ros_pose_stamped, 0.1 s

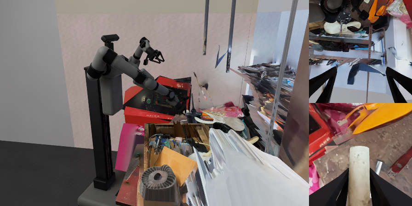R 465 252 53, 35 52 -78, 85 -53 2, 33. L 274 253 450, 79 -1 -61, -1 100 -3, 89. Camera 831 -1383 745, -33 88 -34, 94 35 0
right_pose: {position: {x: 0.4650, y: 0.2520, z: 0.0533}, orientation: {x: -0.825, y: -0.459, z: -0.293, w: 0.150}}
right_gripper: {position: 0.0329}
left_pose: {position: {x: 0.2741, y: 0.2527, z: 0.4503}, orientation: {x: -0.013, y: 0.897, z: -0.010, w: 0.442}}
left_gripper: {position: 0.0895}

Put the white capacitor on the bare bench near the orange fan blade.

right_pose: {position: {x: 0.4585, y: 0.2669, z: 0.0421}, orientation: {x: -0.820, y: -0.463, z: -0.294, w: 0.162}}
right_gripper: {position: 0.0264}
left_gripper: {position: 0.0893}
